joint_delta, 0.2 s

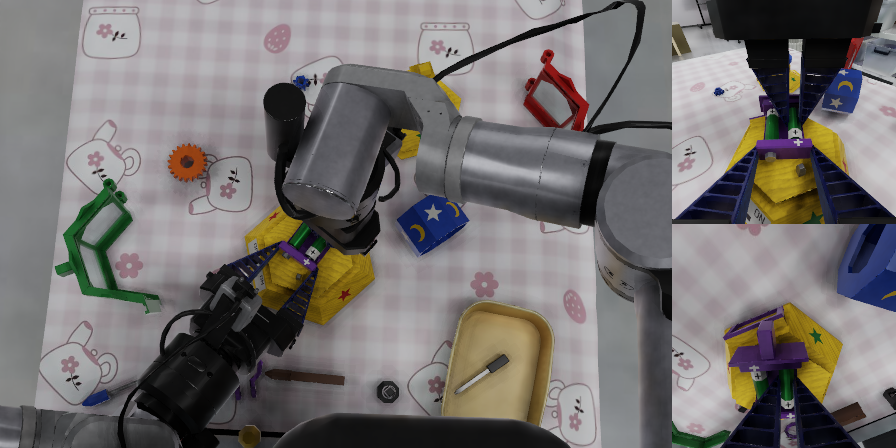R joints -96 -25 88 -77 -96 69 20, 342 33 67, -4 3 -100, -61 -79 0, 14. L joints -34 60 -95 -121 -68 55 -23, 312 68 64, 78 -56 -28, -59 -81 0, 52. Camera 162 15 968, 21 1 -98, 3 -100 0

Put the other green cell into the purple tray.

R502501503499502496501514 L500500500500500500500460
